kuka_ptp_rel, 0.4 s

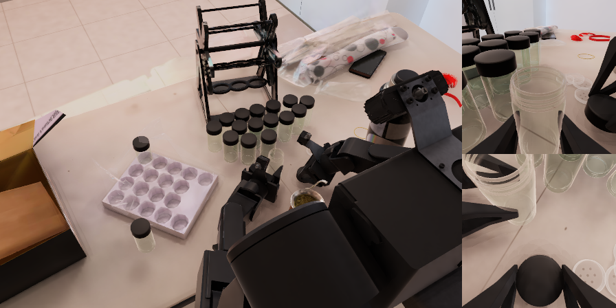R joints -13 35 49 -103 -34 -16 48, 379 -144 41, 51 30 -81, 50 -87 0, 43. L joints 15 -6 -34 65 4 -30 12, 431 -77 51, 51 -86 -10, -86 -51 -1, 37. Camera -118 344 897, 58 -30 -76, -47 -88 0

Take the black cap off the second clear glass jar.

R: PTP_REL {A1 0.08, A2 -0.41, A3 0.05, A4 1.39, A5 0.04, A6 0.58, A7 -0.93}
R: GRIP(0.0)
L: PTP_REL {A1 0.16, A2 0.19, A3 -0.28, A4 -1.30, A5 -0.54, A6 0.18, A7 1.24}
L: GRIP(0.0)
